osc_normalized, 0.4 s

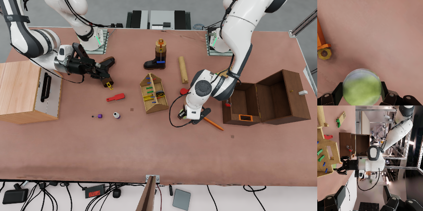R 468 -227 350, 16 98 -6, -2 7 100, 70. L 596 197 78, 4 -3 -100, 65 -75 5, 67. Camera 836 32 936, -32 -1 -95, -2 100 0

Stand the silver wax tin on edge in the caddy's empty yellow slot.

[-0.158, 0.209, 0.011, -0.027, -0.149, -0.033, 0.06, -0.035, -0.064, 0.271, -0.015, -0.013, 0.046, 0.39]
